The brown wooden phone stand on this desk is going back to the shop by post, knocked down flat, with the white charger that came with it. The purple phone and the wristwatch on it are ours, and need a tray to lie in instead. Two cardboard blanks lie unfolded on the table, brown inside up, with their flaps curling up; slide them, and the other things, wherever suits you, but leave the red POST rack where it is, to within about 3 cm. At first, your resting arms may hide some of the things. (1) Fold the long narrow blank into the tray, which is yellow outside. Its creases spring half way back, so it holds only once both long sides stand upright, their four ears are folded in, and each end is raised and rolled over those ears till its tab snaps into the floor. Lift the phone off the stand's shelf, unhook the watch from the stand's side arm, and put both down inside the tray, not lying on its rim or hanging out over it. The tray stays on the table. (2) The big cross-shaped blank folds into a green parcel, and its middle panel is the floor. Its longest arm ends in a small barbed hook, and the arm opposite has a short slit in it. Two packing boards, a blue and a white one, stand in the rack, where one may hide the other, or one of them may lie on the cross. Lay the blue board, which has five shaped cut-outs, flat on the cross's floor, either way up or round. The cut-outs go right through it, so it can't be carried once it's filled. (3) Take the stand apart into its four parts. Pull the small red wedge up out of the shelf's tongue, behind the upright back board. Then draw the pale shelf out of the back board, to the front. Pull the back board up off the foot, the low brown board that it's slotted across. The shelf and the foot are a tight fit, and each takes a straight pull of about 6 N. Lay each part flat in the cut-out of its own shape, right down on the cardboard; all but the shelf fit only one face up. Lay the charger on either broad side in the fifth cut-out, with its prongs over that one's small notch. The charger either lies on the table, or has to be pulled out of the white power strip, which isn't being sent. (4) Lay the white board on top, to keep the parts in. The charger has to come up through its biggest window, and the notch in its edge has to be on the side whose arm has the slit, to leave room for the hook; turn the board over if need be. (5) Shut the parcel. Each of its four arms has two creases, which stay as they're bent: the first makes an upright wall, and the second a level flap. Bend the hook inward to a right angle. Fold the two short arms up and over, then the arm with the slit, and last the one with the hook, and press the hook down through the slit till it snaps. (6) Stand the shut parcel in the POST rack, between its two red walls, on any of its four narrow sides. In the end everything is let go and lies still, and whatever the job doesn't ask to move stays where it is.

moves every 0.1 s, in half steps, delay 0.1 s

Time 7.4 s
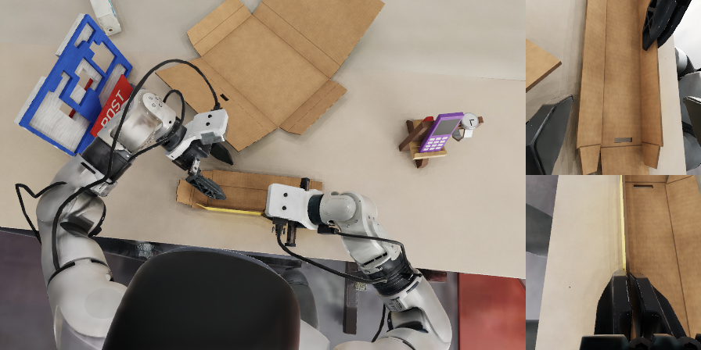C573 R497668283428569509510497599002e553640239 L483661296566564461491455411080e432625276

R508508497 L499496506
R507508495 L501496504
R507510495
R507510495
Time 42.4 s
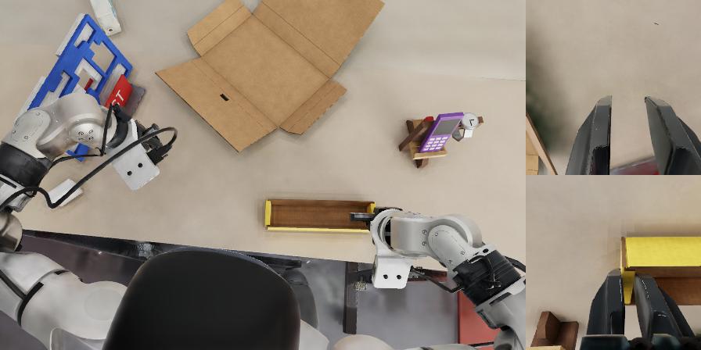C573 R548667280501595531400501502008e569605234 L451657308531595505419529449024e416608266

R580488503504490501492 L471496523491476481500
R581488501506492499492 L469496523489476484500
R585488500506492499492 L469496523489474484500
R587488500506492499492 L470494525491474483500
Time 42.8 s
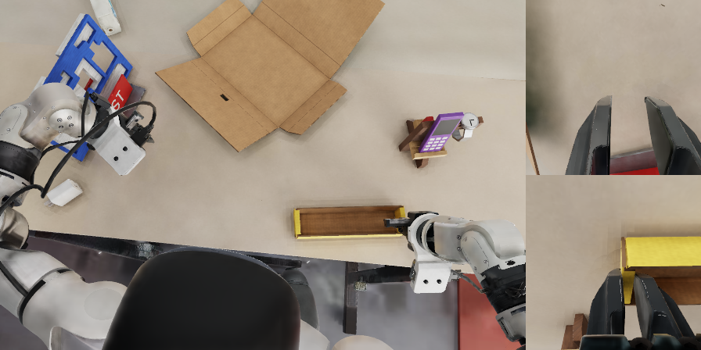C573 R561667278499595531400500496008e569601230 L446658311538592504430532437024e417609267

R587488502506492501492 L470492525493474483500
R591488497504492499492 L470492527493474483500
R590488495504492497492 L470490527493474483500
R586490494504492497492 L479490520496482488500
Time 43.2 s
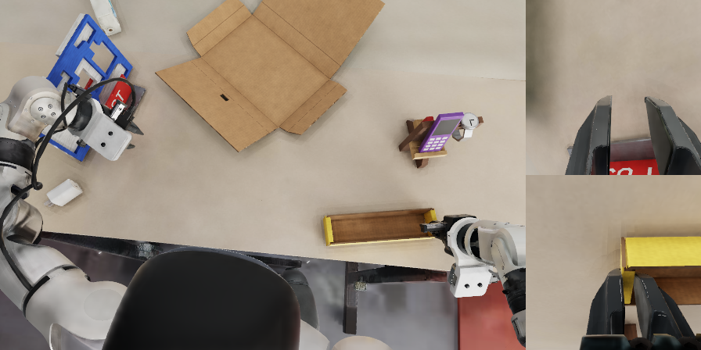C573 R575667277496595532400499492008e569600229 L441658315546589504442533425024e419612270

R572492496504492499492 L487492510499490494500
R562492498504494499492 L494492503
R552490497502494498492 L499494504
R536492496 L499494504
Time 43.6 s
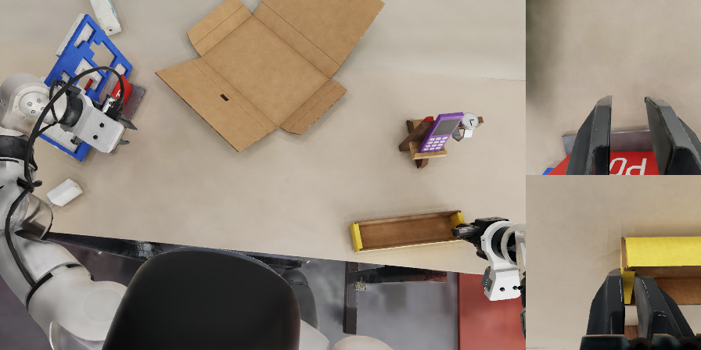C573 R586667277495594533401499488008e569602230 L439658317548588505448533421024e421613272

R529498491 L499494504
R527502490 L498494502
R526498498 L498496502e500486502
R525498494502498500492 Le500486502
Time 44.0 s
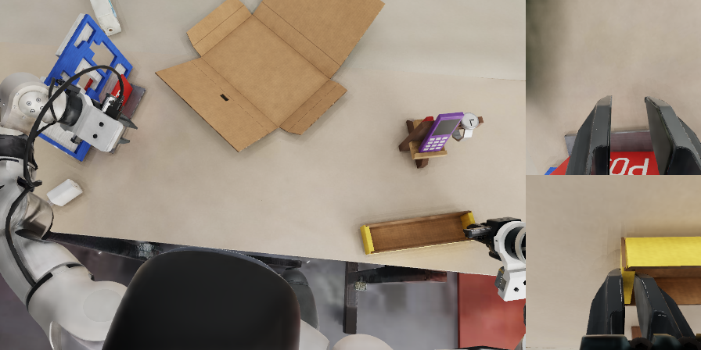C573 R590668276494594533401499486008e569601232 L439657317549587506448534422024e421613272

R525500494 L495504497
R525500492 L497508494
R527502492
R521502492
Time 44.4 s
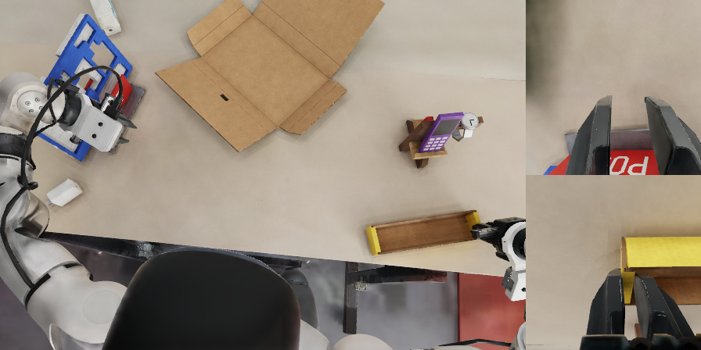C573 R593668277492593535401498485008e568602234 L439657317549587506449534421024e421611272

R517500493
R511500492
R511500490 L500496502
R511500490
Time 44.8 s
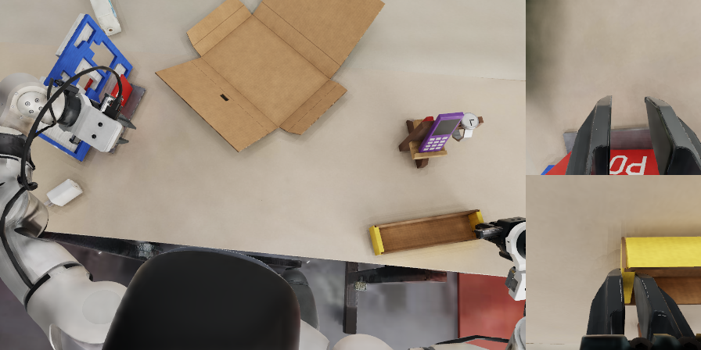C573 R594668277493593535401498484008e568603235 L438657317548587506449534421024e421611272

R509500490
R509500492
R509500492
R509500490
R509500492
R509500492
R509500492
R509500490
R509500490
R509500492495500497516
R509500492495500497516
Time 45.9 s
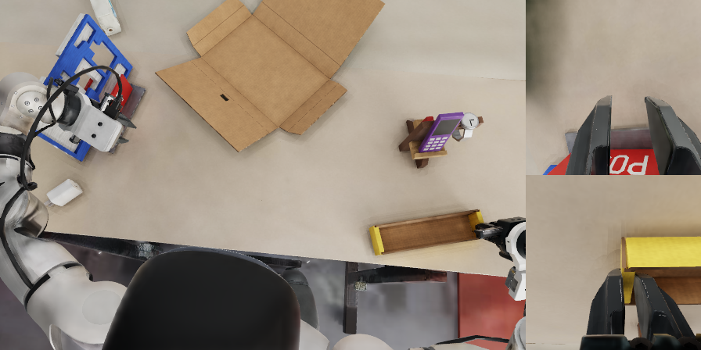C573 R594668277493593535401498484009e568603235 L439657317548587506449534421024e421611272

R509498490498500498512
R507490503
R503492506
R502494502
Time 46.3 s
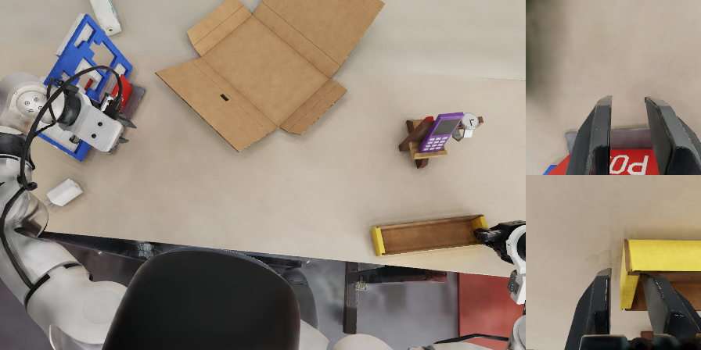C573 R595669275495594533401500485022e568603235 L439657317548587506449534421024e421611272

R500496502
R500474502
R498452502
R497440496
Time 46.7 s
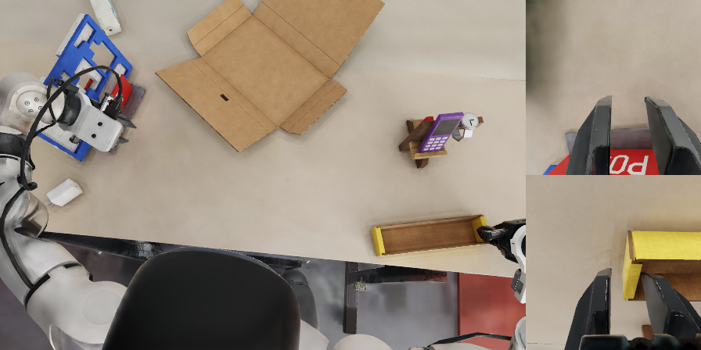C573 R596665276495594535401500485022e568601234 L439657317548587506449534421024e421611272

R496448488494502503500
R472474488492510513500
R448496494492516526500
R426508504494522535500
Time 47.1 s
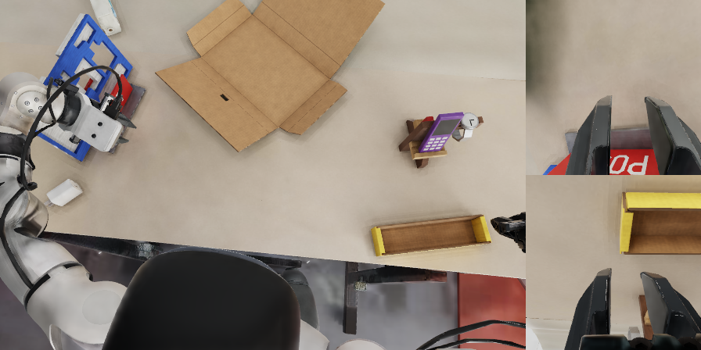C573 R594655277493593535401497488022e567595233 L439657317548587506449534421024e421611272

R418504518498524537500
R413502524502524538500
R409502527503524540500
R409500527503524540500
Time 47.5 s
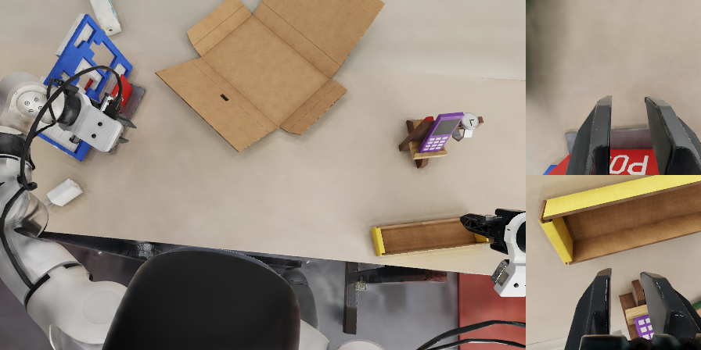C573 R581656279479591536403477502022e567595233 L439657317548587506449534421024e421611272

R409500525503524540500
R407500527503522540500
R407500527503522540500
R407498527503524542500
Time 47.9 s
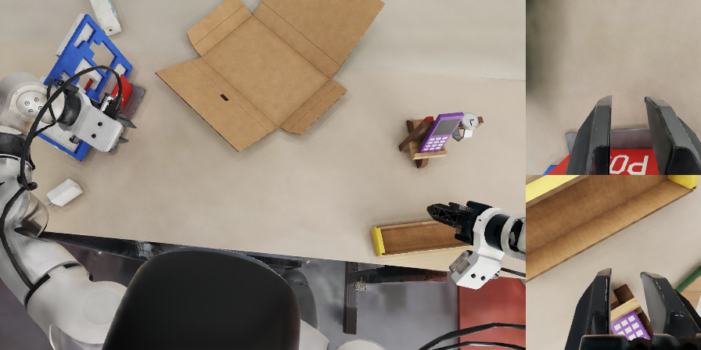C573 R567657282466584542412456516022e567595232 L439657317548587506449534421024e421611272

R405498528503524542500
R406496530505524542500
R408494529505524542500
R409494527505524542505
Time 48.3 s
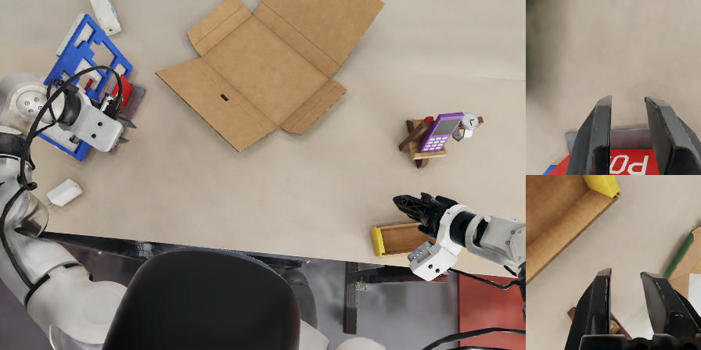C573 R553657286454575549427437528022e568596232 L439657317548587506449534421024e421611272

R409496527503524540505
R407496525503524540500
R407496525501524540500
R411496525501526542500
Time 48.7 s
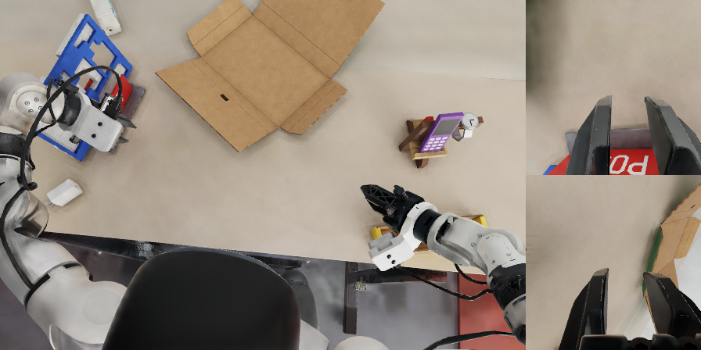C573 R539657291447562558448423536027e568598233 L439657317548587506449534421024e421611272

R411496525501526542500
R411496523503526540500
R411494523503524540500
R411492525503524540500
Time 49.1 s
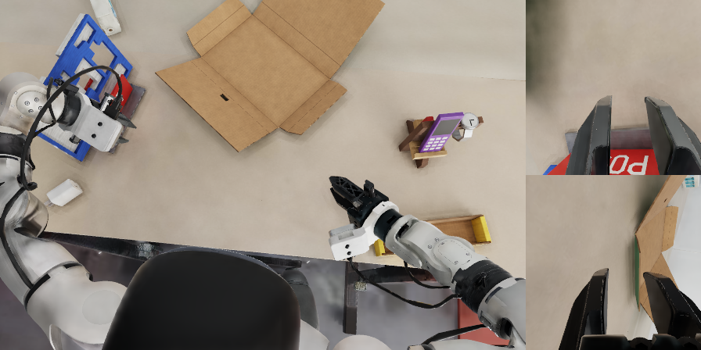C573 R525657295444549567472413541027e568603237 L439657317548587506449534421024e421611272

R413490524503526542500
R415490524505526540500
R416490522505526540500
R422488521504524536500
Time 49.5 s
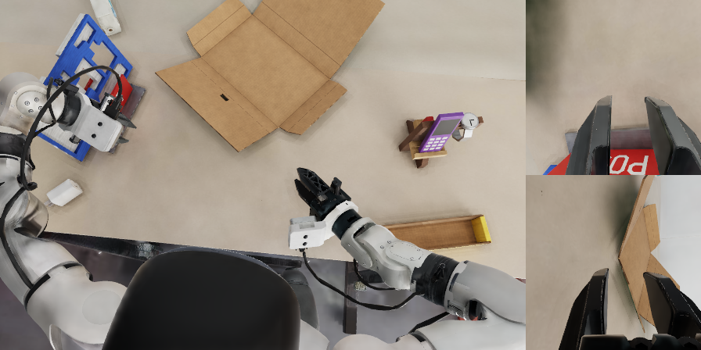C573 R510658299445536576500409542027e565612244 L439657317548587506449534421024e421611272

R434486519503520532500
R446486515503516528500
R465486508503510518500
R471488507503508516500
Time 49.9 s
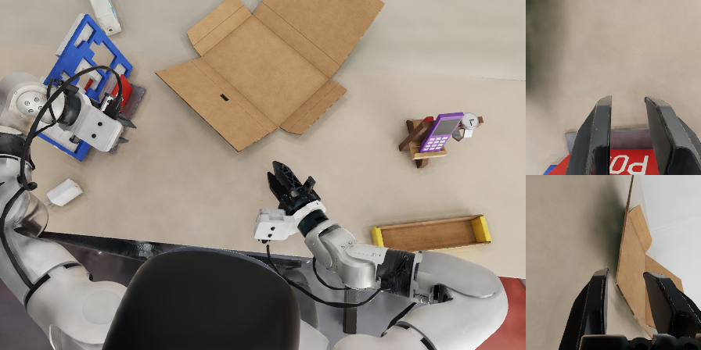C573 R500658302450527582520411541027e560622249 L439657317548587506449534421024e421611272

R471488507503506516500
R462488504501504518500
R470488505502504514500
R472488503502504512500
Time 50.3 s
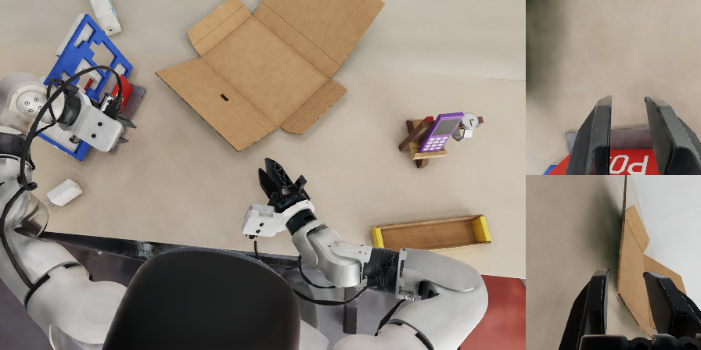C573 R496657304453523585528412539027e557627251 L439657317548587506449534421024e421611272

R474488502502504512500
R474488502502504514500
R474488502502504514500
R478488500502502510500
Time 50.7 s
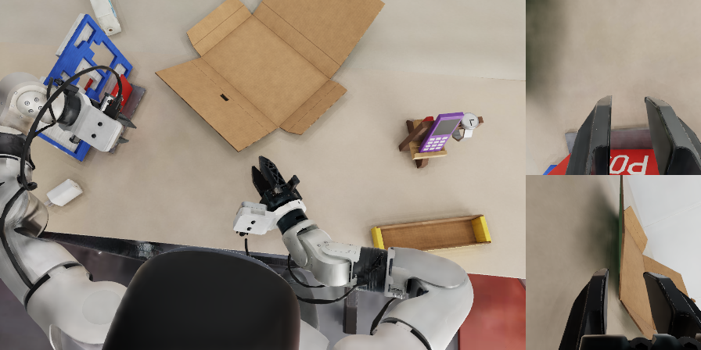C573 R494658305455521587533413538027e555630252 L439657317548587506449534421024e421611272

R484488499501500508500
R489488496501498506500
R487488496501496508500
R485486494501496508500
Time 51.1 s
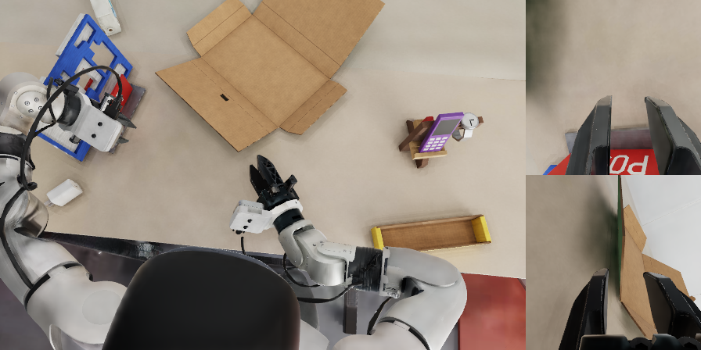C573 R493658305456520588534414537027e553631252 L439657317548587506449534421024e421611272

R487488494501496506500
R489490496
R491492497
R496496499
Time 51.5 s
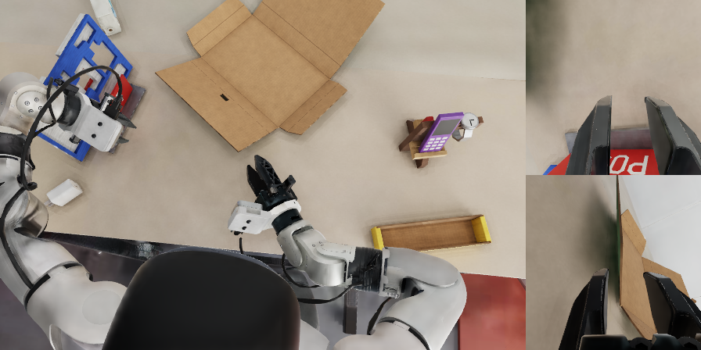C573 R492657305455519587536414537027e553631252 L439657317548587506449534421024e421611272

R496498499
hold
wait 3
R485506523
R469512546502502500500
